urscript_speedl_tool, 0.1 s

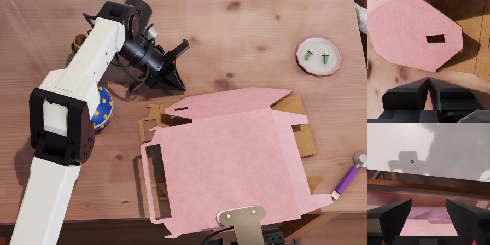R 103 817 104, -6 92 38, -99 1 -17, 55. L -2 858 446, 67 71 -23, -74 60 -30, 0. Camera 885, 0 92 39, 100 0 0

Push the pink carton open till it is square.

speedl(in_tool([0.000, 0.000, 0.000, 0.00, 0.00, 0.00]), a=5) # right
rq_move(91) # right
speedl(in_tool([0.001, 0.005, 0.005, 0.00, 0.00, 0.00]), a=5) # left
rq_move(255) # left
